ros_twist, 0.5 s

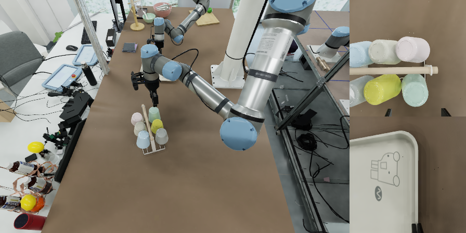R 554 -142 30, 0 36 -93, -1 -93 -36, 5. L 525 472 237, 2 9 -100, 32 -94 -8, 76. Camera 387 1109 1013, 2 -57 -82, -100 -4 1

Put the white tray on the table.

right_twist: {linear: {x: 0.001, y: -0.001, z: -0.002}, angular: {x: 0.00, y: 0.00, z: 0.00}}
right_gripper: {position: 0.018}
left_twist: {linear: {x: 0.000, y: 0.001, z: 0.001}, angular: {x: 0.00, y: 0.00, z: 0.00}}
left_gripper: {position: 0.076}
